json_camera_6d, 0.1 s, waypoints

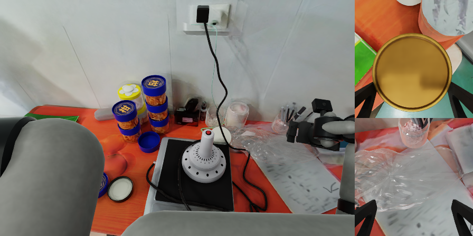R 430 65 600, 19 17 97, 96 19 -22, 89. L -502 264 516, 31 45 84, 68 51 -53, 86. Base. Camera 644, -2 -70 -72
{"right": {"position": [0.430, 0.065, 0.600], "rotation": [0.217, -0.968, 0.127, 0.958, 0.186, -0.219], "gripper": 0.089}, "left": {"position": [-0.502, 0.264, 0.516], "rotation": [0.666, -0.731, 0.151, 0.679, 0.510, -0.529], "gripper": 0.086}, "base": [0.000, 0.000, 0.000]}

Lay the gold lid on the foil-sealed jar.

{"right": {"position": [0.430, 0.065, 0.600], "rotation": [0.219, -0.968, 0.124, 0.957, 0.188, -0.222], "gripper": 0.089}, "left": {"position": [-0.503, 0.264, 0.516], "rotation": [0.665, -0.731, 0.153, 0.678, 0.505, -0.534], "gripper": 0.090}, "base": [0.000, 0.000, 0.001]}
